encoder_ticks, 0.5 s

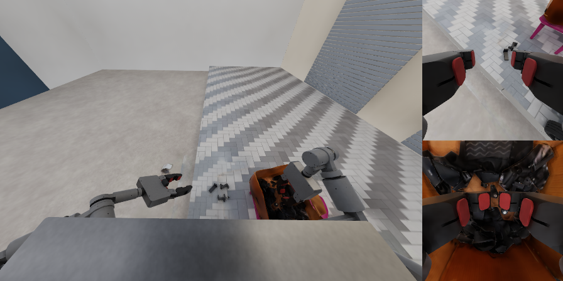R joints 125 -79 74 86 20 -116 -81, 450 -485 201, 0 0 -100, -99 -13 0, 3. L joints -73 -53 133 -120 -7 34 -10, 526 184 224, 50 -56 -66, -74 -67 1, 106. Torso joints 85. Base. Camera 135 -3 1022, 72 0 -70, 1 -100 1
3466,1154,2888,3024,2279,728,1125,3,1215,1440,3567,682,1964,2431,1936,106,85,0,0,2048

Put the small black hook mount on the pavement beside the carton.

3486,1151,2888,3030,2282,701,1139,1,1214,1440,3567,682,1964,2431,1936,106,85,0,0,2048
